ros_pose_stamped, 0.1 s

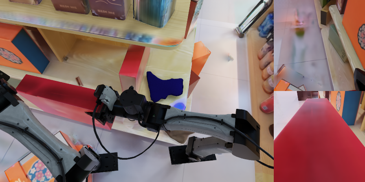R 177 172 540, 37 91 -20, 92 -38 -2, 79. L 197 492 672, 37 79 -48, 90 -43 -1, 98. Camera -89 25 1103, 47 -3 -88, -10 -100 -2
right_pose: {position: {x: 0.1773, y: 0.1719, z: 0.5401}, orientation: {x: -0.646, y: -0.425, z: -0.523, w: 0.359}}
right_gripper: {position: 0.0794}
left_pose: {position: {x: 0.1974, y: 0.4922, z: 0.6717}, orientation: {x: -0.729, y: -0.456, z: -0.429, w: 0.276}}
left_gripper: {position: 0.0977}

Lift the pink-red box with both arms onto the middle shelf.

right_pose: {position: {x: 0.1723, y: 0.1649, z: 0.5796}, orientation: {x: -0.632, y: -0.409, z: -0.548, w: 0.366}}
right_gripper: {position: 0.0393}
left_pose: {position: {x: 0.1977, y: 0.5052, z: 0.6717}, orientation: {x: -0.752, y: -0.418, z: -0.442, w: 0.253}}
left_gripper: {position: 0.0982}
